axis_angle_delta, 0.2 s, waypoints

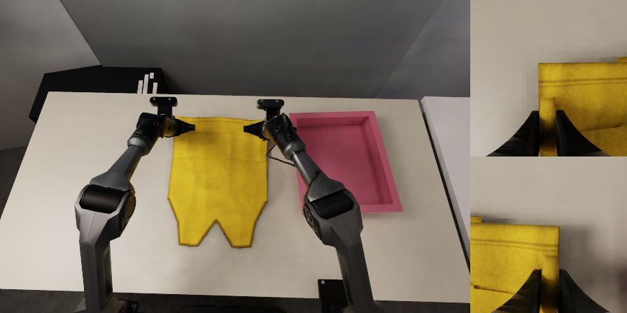R 561 -98 50, 47 3 -88, 0 -100 -4, 12. L 563 211 49, 48 -3 -88, -1 -100 3, 12. Camera 62 -5 887, 43 1 -90, 3 -100 0

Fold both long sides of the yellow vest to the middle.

right position: 0.2 -0.2 -1.4; rotation: -0.36 0.93 -0.12 3.8; gripper: 0.0
left position: 0.2 -0.3 -1.6; rotation: 0.47 0.89 0.01 3.4; gripper: 0.0
